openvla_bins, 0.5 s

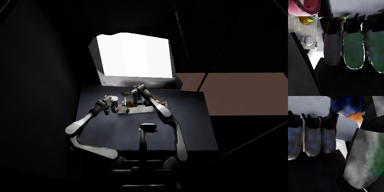R -77 69 1382, -45 83 33, 5 40 -92, 42, tips 29 107 71, 31 39 76, 19 75 5, 35 73 -7, 50 72 -24. L -234 117 1342, 65 56 51, -3 -65 76, 34, tips 39 -108 66, 38 -48 69, 19 -76 8, 34 -74 -5, 46 -74 -24. Camera 1294, 1 -54 -84

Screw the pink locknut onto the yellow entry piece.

129 128 128 128 128 128 80 128 128 128 128 128 128 128 128 128 128 128 128 128 128 128 129 115 144 115 141 104 0 128 128 128 128 128 128 128 128 128 128 128 128 128 128 128
